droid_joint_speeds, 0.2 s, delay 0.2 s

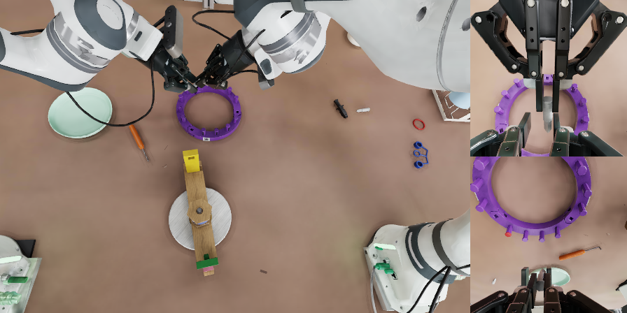R joints 86 28 -44 -113 84 137 76, 438 27 179, 0 65 -76, -100 1 1, 13. L joints -23 19 -22 -123 -59 156 99, 445 52 155, 0 -61 -79, -100 -2 1, 31. Camera -3 7 706, 38 -11 -92, -4 -99 10

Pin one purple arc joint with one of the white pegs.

[0.00, 0.00, 0.00, 0.00, 0.00, 0.00, 0.00, 1.00, 0.07, -0.21, 0.03, -0.12, 0.04, -0.15, -0.05, 0.65]
